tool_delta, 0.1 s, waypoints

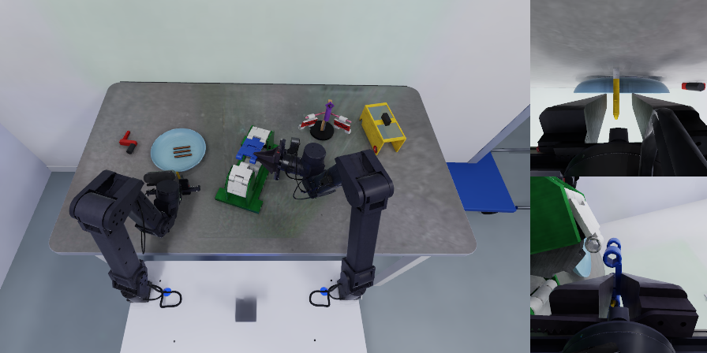R -10 774 553, -95 0 31, 7 -97 21, 6. L -285 887 531, -8 42 90, -100 0 -9, 27. Camera 928, 2 85 52, 100 -2 0

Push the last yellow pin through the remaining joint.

R500500500500500500494 L499498510502500501501
